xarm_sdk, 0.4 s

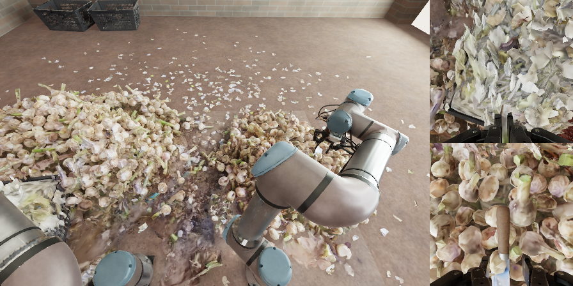R 479 -595 237, -1 0 -100, 57 82 0, 45. L 155 694 443, 20 17 -97, -54 84 3, 9. Camera -67 -54 964, 63 -2 -78, -2 -100 1
right.set_servo_cartesian([479.1, -595.2, 237.2, -179.9, -0.5, 145.0])
right.set_gripper_position(433)
left.set_servo_cartesian([155.1, 694.1, 442.5, 178.0, 14.9, -147.7])
left.set_gripper_position(86)

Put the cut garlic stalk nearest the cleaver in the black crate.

right.set_servo_cartesian([479.1, -595.1, 237.0, -179.9, -0.5, 145.0])
right.set_gripper_position(431)
left.set_servo_cartesian([144.9, 704.0, 444.7, 178.6, 15.8, -145.0])
left.set_gripper_position(3)
